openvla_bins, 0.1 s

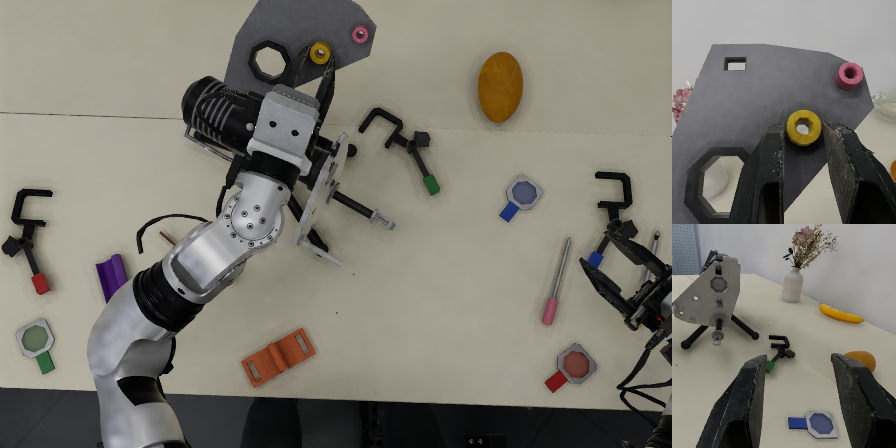R 297 32 672, -71 -68 18, 69 -72 1, 34. L -19 -159 591, 35 -92 17, 93 36 8, 20. Camera 840, 0 -25 -97

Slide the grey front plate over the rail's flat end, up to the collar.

128 128 128 128 129 128 108 134 131 129 127 130 131 0
